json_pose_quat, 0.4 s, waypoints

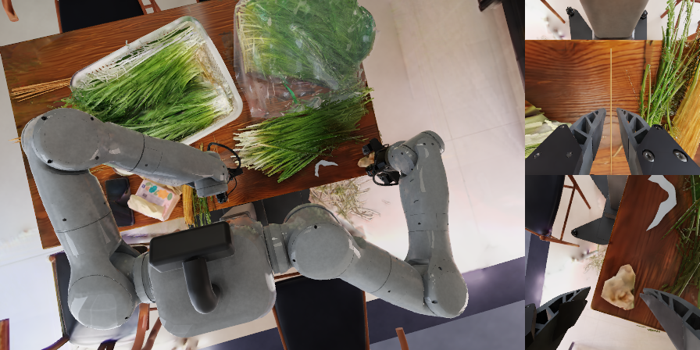R 109 -498 37, -3 9 -100, 95 30 -1, 79. L 178 -3 22, -1 1 -100, 0 100 1, 16. Camera 131 -125 1019, 2 -1 -100, -23 -97 0
{"right": {"position": [0.109, -0.498, 0.037], "rotation": [0.039, -0.590, -0.806, -0.025], "gripper": 0.079}, "left": {"position": [0.178, -0.003, 0.022], "rotation": [0.003, 0.002, -1.000, -0.003], "gripper": 0.016}}

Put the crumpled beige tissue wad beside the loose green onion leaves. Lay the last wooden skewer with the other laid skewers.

{"right": {"position": [0.109, -0.497, 0.026], "rotation": [0.039, -0.590, -0.806, -0.026]}, "left": {"position": [0.178, -0.002, 0.012], "rotation": [0.002, 0.002, -1.000, -0.002], "gripper": 0.017}}
